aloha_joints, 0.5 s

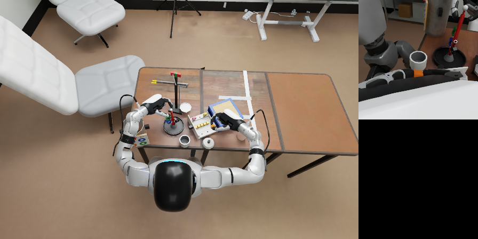R joints -11 -78 37 25 39 -36 37, 306 -180 152, -24 86 -45, 96 28 2, 13, tips -19 122 166, -20 145 170, -20 111 95, -39 113 88, -57 125 83. L joints -20 35 -12 0 9 15 -45, 376 44 163, -19 -78 -60, 96 -28 6, 27, tips 5 115 170, 5 155 172, 13 112 98, 34 115 95, 53 125 92. Camera -173 -20 1067, 49 1 -87, 4 -100 0
[-0.354, 0.608, -0.210, -0.006, 0.148, 0.258, -0.777, 0.26, 0.005, 0.115, 0.170, 0.005, 0.155, 0.172, 0.013, 0.112, 0.098, 0.034, 0.115, 0.095, 0.053, 0.125, 0.092, -0.185, -1.356, 0.654, 0.428, 0.685, -0.634, 0.639, 0.13, -0.019, 0.122, 0.166, -0.020, 0.145, 0.170, -0.020, 0.111, 0.095, -0.039, 0.113, 0.088, -0.057, 0.125, 0.083]

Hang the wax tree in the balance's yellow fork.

[-0.325, 0.579, -0.245, -0.040, 0.179, 0.289, -0.743, 0.29, 0.005, 0.115, 0.170, 0.005, 0.154, 0.172, 0.013, 0.112, 0.098, 0.034, 0.115, 0.095, 0.053, 0.125, 0.092, -0.185, -1.356, 0.654, 0.428, 0.685, -0.634, 0.641, 0.09, -0.019, 0.122, 0.166, -0.020, 0.145, 0.170, -0.020, 0.111, 0.095, -0.039, 0.113, 0.088, -0.057, 0.125, 0.083]
